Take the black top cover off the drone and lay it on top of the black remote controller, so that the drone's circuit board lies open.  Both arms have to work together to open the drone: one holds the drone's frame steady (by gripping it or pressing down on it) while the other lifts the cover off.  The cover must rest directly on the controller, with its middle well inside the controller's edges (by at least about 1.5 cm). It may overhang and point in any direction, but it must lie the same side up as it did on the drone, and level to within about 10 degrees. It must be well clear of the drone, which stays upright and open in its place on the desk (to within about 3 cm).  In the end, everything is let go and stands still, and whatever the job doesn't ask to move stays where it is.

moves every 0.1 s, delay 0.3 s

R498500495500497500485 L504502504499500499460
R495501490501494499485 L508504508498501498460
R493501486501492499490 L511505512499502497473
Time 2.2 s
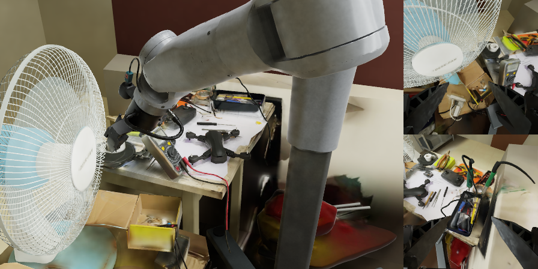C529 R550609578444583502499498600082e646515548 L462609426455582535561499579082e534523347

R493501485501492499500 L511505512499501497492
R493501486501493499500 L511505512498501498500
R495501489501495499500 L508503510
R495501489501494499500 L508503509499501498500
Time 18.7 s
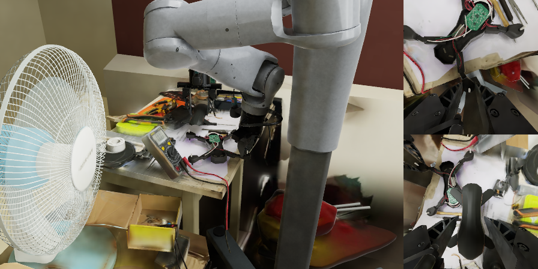C529 R501635521496597474401501517051e570552570 L536649479490599510567500575023e488548430

R495499510
R495500511500503500490
R493500512500504500490
R492499515501504500490
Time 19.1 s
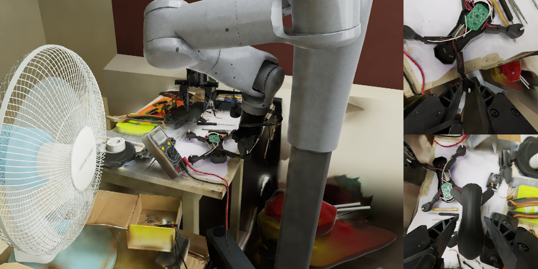C529 R498635525494597474402500521051e571552571 L536649479490599510567500575023e488548430

R492499514500504500490
R492499513500504500490
R492499514500504500490
R492499513500503500490
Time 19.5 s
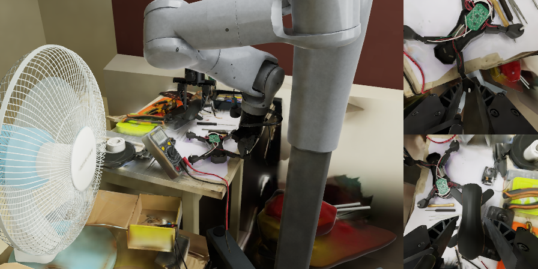C529 R496635531493597475404500527051e571552571 L536649479490599510567500575023e488548430

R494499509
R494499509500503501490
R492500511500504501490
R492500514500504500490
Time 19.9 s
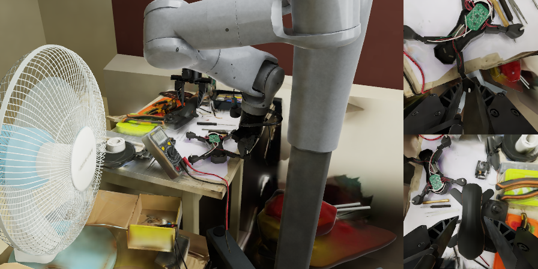C529 R494635536493597476405500531051e570551570 L536649479490599510567500575023e488548430

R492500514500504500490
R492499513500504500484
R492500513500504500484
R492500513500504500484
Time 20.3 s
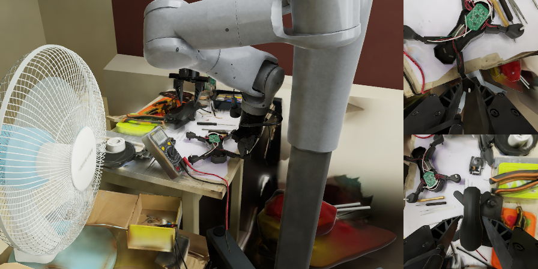C529 R491636540491597476407500536041e570551570 L536649479490599510567500575023e488548430

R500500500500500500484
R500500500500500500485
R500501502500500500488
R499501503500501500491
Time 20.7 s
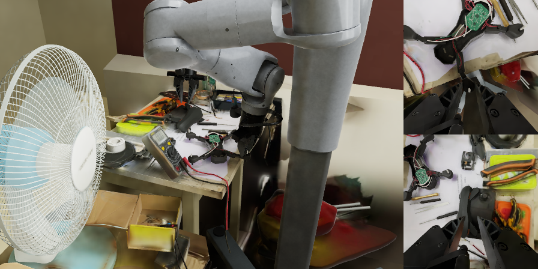C529 R489636544490597476408500539018e569551570 L536649479490599510567500575023e488548430

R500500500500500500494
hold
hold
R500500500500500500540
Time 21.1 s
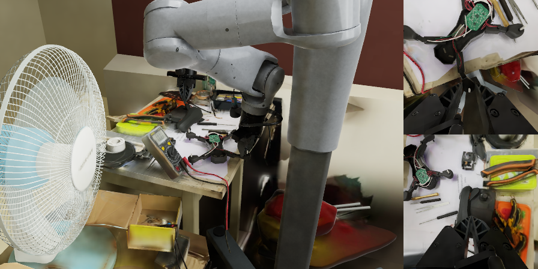C529 R489636544490597476408500539000e569551570 L536649479490599510567500575023e488548430

R500500500500500500540
R500500500500500500540
R500500500500500500539
R500500500500500500525
R500500500500500500512
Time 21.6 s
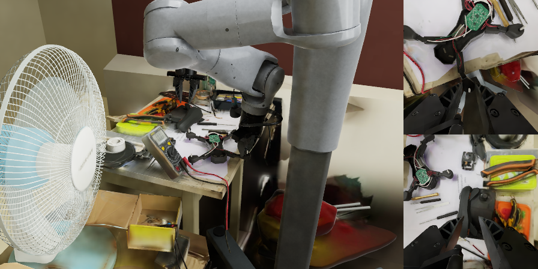C529 R489636544490597476408500539043e569551570 L536649479490599510567500575023e488548430

hold
hold
hold
hold
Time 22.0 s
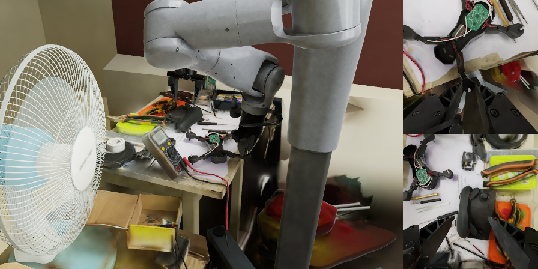C529 R489636544490597476408500539068e570551570 L536649479490599510567500575023e488548430

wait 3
R502503498505501504493
R504506495509502508493
R508507493508502507495
R509508494508502506500
R508507495508501506500
R508507494507501505500
R507506496506501505500
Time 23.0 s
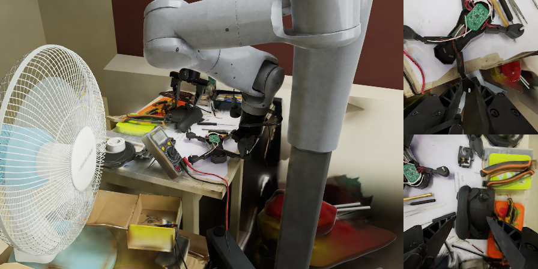C529 R490638543479597490411485542062e574552571 L536649479490599510567500575023e488548430

R506505495505501504500
R506505496505501504500
R505505496504501504500
R506505496504501503500
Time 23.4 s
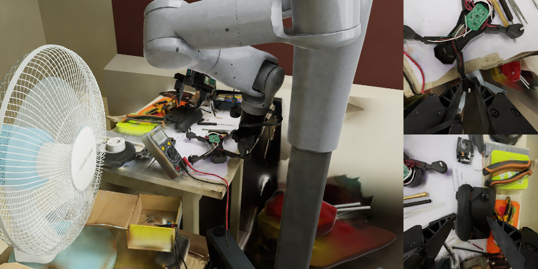C529 R492640541471596499413474541062e577553572 L536649479490599510567500575023e488548430

R505504497504501503500
R504504497503500503500
R504504498502500501500
R503503498503501501500
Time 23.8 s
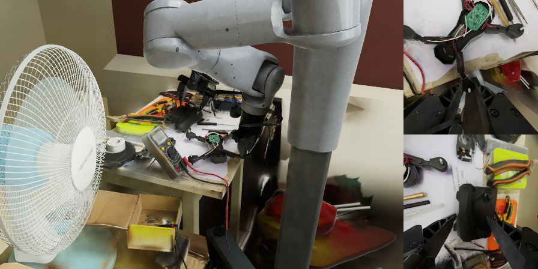C529 R492641540465594506415466541062e579555572 L536649479490599510567500575023e488548430

R502502498503501502500
R503503496502500502500
R503504497502500502500
R503504498503500502500
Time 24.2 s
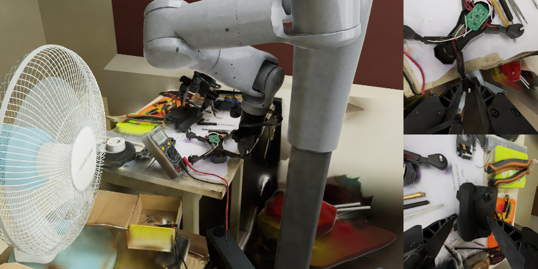C529 R493642540463592510417462540062e580556572 L536649479490599510567500575023e488548430

R504503497503500502500
R503503496502500502500
R503503496502501502500
R503503497503501502500
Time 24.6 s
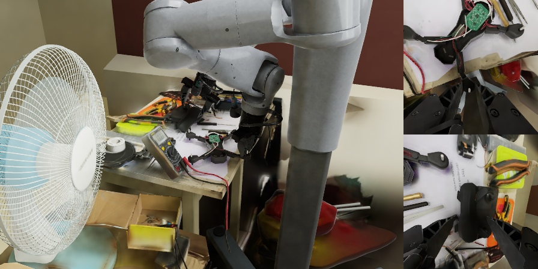C529 R494643539460590514418458539062e581557571 L536649479490599510567500575023e488548430

R502503496503500502500
R502502497
R502502498
hold
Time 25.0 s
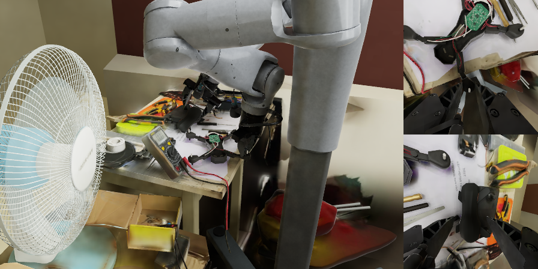C529 R494643539457588518420453538062e581559571 L536649479490599510567500575023e488548430

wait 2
R499503500500500501495
R498505501500500501495
R498506500
R498504500
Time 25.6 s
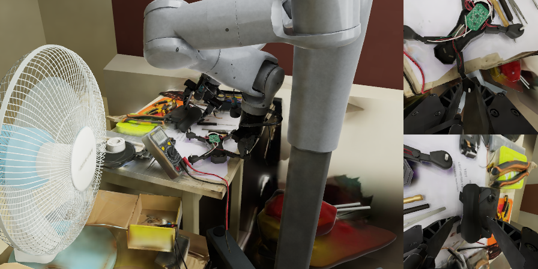C529 R495644538456588519420453538060e581559570 L536649479490599510567500575023e488548430

R498504500
R498504501
R498504500
R498503500
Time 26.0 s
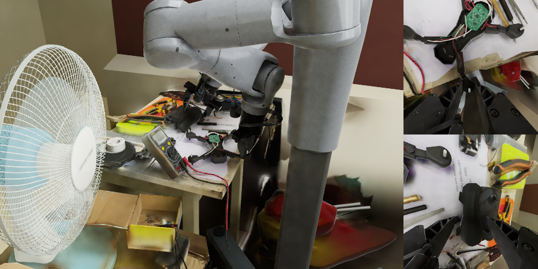C529 R494646539456588519420452538058e581560570 L536649479490599510567500575023e488548430

R498503500
R498503500
R499503500
R499503499
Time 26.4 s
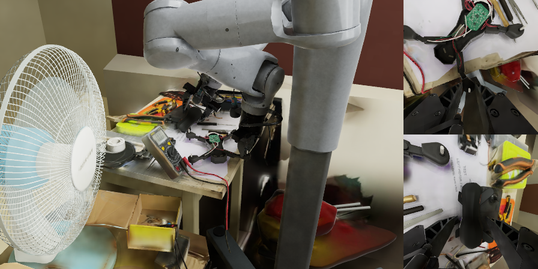C529 R493647539456588519421452538058e580561570 L536649479490599510567500575023e488548430

R499503500
R499503500
R499503500
R499504499
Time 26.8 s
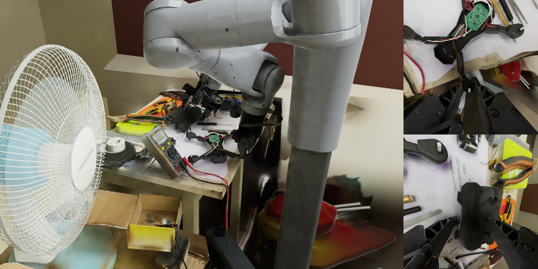C529 R493648539456588519421452538058e580561569 L536649479490599510567500575023e488548430

R499504499
R499503500
R499501500500500500492
R500501499500500500492
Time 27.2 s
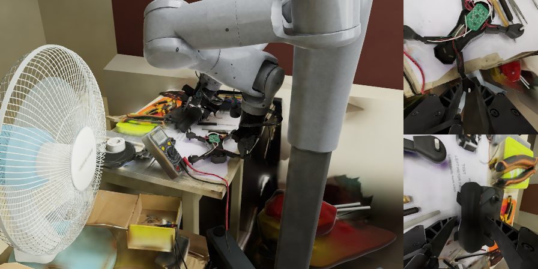C529 R492649539456588519421452538058e579562569 L536649479490599510567500575023e488548430

R500500499500500500484
R500500500500500500484
R500500500500500500484
R500500500499500500492
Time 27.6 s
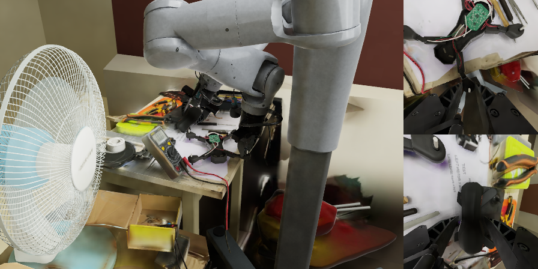C529 R492650539456588519421452537051e579562569 L536649479490599510567500575023e488548430

R500500500499500500492
R500500500500500500492
hold
hold
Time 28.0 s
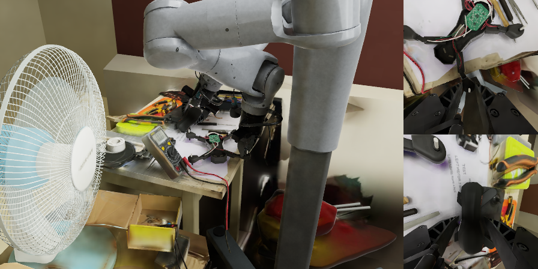C529 R492650539456588518421452538051e579562569 L536649479490599510567500575023e488548430

hold
R501494500499500499490
R502488499
R500488501
R500488501496501494490
R500486501493501489490
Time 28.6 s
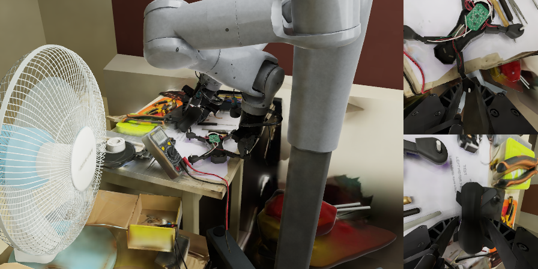C529 R493648539457588517420453538051e579560569 L536649479490599510567500575023e488548430

R494484503495501493490
R493486503494501492490
R496487502491501487490
R490485508492501488490
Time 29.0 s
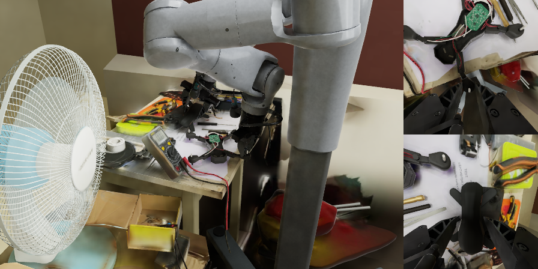C529 R493643539467594512416465542051e576556570 L536649479490599510567500575023e488548430

R487486510493501490490
R489490509495502492490
R488493510496501494490
R489498509496500495490
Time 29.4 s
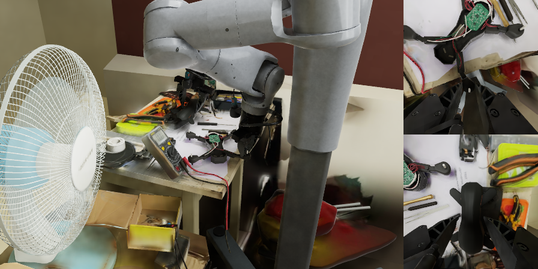C529 R492639540485599500412487546051e570552570 L536649479490599510567500575023e488548430

R489499511496501495490
R490499509496501495490
R490499508497501496490
R492499505498501497490
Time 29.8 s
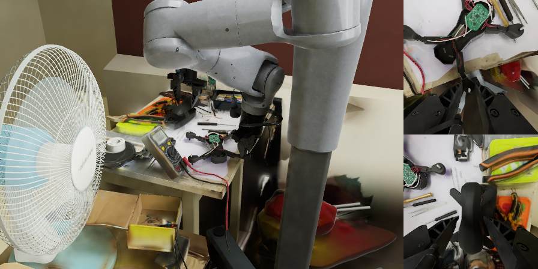C529 R489638544493600494412497547051e564550569 L536649479489599510567500575023e488548430

R495502504499500498490
R496505503499500498490
R497506503
R497506502498500499490
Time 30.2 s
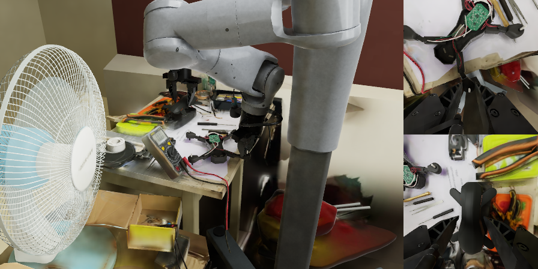C529 R486638547498600491412503548051e560550567 L536649479489599510567500575023e488548430

R498506501
R498505502499500498490
R498504501
R497503501
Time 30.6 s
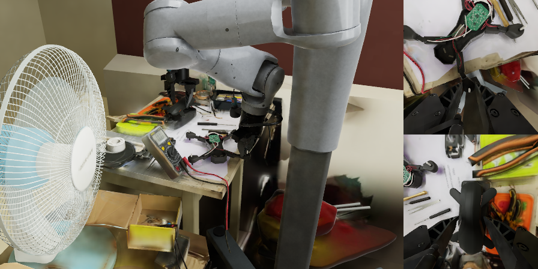C529 R485641548499599489413505548051e558551565 L536649479489599510567500575023e488548430

R498503501499500499490
R499503501
R500503500
R500503499
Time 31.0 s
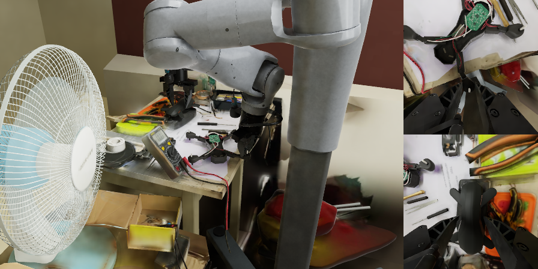C529 R484642549501599489413506548051e556551564 L536649479489599510567500575023e488548430

R500504499
R500504499
R501504499
R500503499
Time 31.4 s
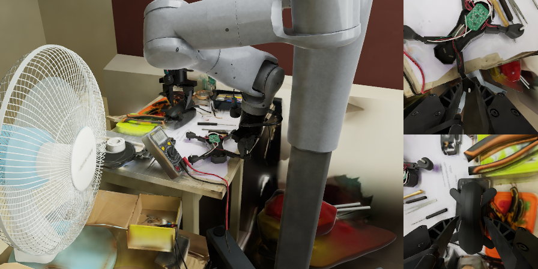C529 R484643549502599489413507548051e555552563 L536649479489599510567500575023e488548430

R500503499
R500503499
R501504499
R500504500
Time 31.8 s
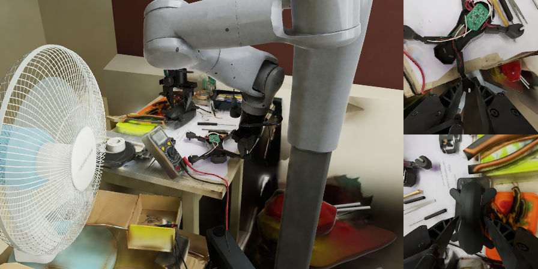C529 R484644549502599489413507548051e555553563 L536649479489599510567500575023e488548430

R500503500
hold
hold
hold
